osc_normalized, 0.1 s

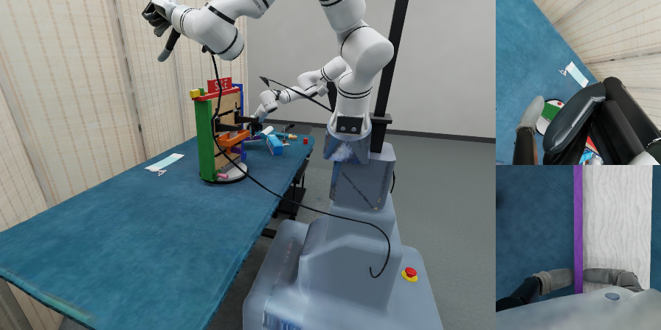R 480 -325 64, 19 17 -97, 62 -78 -1, 8, tips -1 98 114, -14 108 146, -15 87 76, -34 79 72, -51 80 66. L 500 292 507, 64 -28 -72, 47 -60 65, 87, tips 6 71 142, 17 149 151, 21 87 84, 37 78 73, 54 80 67. Camera 1 906 486, 34 -85 -40, -93 -37 -1

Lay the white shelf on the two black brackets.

[-0.031, -0.023, 0.088, -0.045, 0.063, 0.078, 1.00, 0.000, 0.000, 0.000, 0.000, 0.000, 0.000, 0.000, 0.000, 0.000, 0.000, 0.000, 0.000, 0.000, 0.000, 0.000, 0.000, 0.000, 0.000, 0.000, 0.000, 0.000, -0.70, 0.000, 0.000, 0.000, 0.000, 0.000, 0.000, 0.000, 0.000, 0.000, 0.000, 0.000, 0.000, 0.000, 0.000, 0.000]
